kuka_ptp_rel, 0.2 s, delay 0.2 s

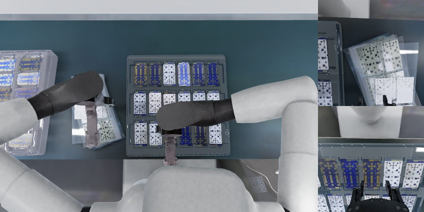R joints 76 12 -111 -104 -17 7 70, 238 22 54, -1 0 -100, -1 100 0, 49. L joints -93 56 128 -105 31 -27 -49, 333 259 53, 0 0 -100, -6 100 0, 49. Camera 131 55 1137, 18 0 -98, 0 -100 0

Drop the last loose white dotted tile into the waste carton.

R: PTP_REL {A1 2.07, A2 -3.80, A3 -2.73, A4 2.30, A5 3.46, A6 1.11, A7 -2.94}
R: GRIP(47.0)
L: PTP_REL {A1 1.96, A2 1.85, A3 -2.11, A4 0.34, A5 1.45, A6 -1.26, A7 -0.29}
L: GRIP(48.2)
